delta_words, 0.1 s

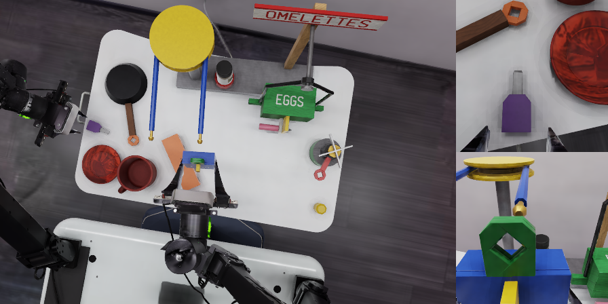R -63 751 11, 6 10 99, 100 0 -7, 64. L -397 945 124, 60 76 -25, -37 -1 -93, 42. Camera 999, 0 100 5, 100 0 0

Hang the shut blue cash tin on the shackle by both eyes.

R right 2 up 2 away 3 tipnear 2 close 41 L right 0 tipaway 0 open 1
